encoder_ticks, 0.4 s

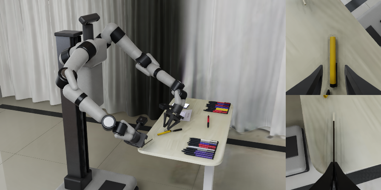R joints -24 71 -42 -84 30 -17 -57, 423 -291 35, 17 71 -68, 97 -23 0, 2. L joints -44 1 -44 -48 -18 -15 -83, 478 -69 38, -36 -43 -83, -79 61 2, 32. Camera 936 -1643 817, -33 88 -34, 94 35 0
1774,2857,1565,1091,2389,1852,1401,2,1544,2055,1549,1500,1847,1880,1103,32

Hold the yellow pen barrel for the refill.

1774,2857,1565,1091,2389,1852,1401,0,1551,2054,1532,1491,1849,1885,1125,31
